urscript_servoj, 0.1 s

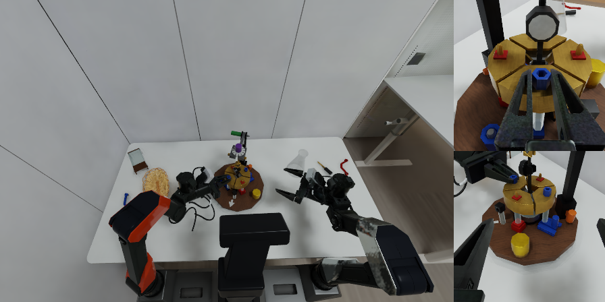R joints 2 80 -23 -49 57 -9, 279 -184 189, 51 85 -10, 86 -51 2, 91. L joints -33 110 -36 -65 -30 6, 333 22 127, 44 -89 -13, -89 -45 0, 16. Camera -75 21 831, 62 0 -79, -3 -100 -2
servoj([0.0357, 1.3932, -0.4023, -0.8476, 0.9867, -0.1651]) # right
rq_move(3) # right
servoj([-0.5708, 1.9120, -0.6293, -1.1368, -0.5220, 0.1110]) # left
rq_move(211) # left

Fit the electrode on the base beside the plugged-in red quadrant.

servoj([-0.0159, 1.3927, -0.4154, -0.7860, 1.0126, -0.2003]) # right
rq_move(33) # right
servoj([-0.5772, 1.9090, -0.6243, -1.1387, -0.5161, 0.1112]) # left
rq_move(255) # left
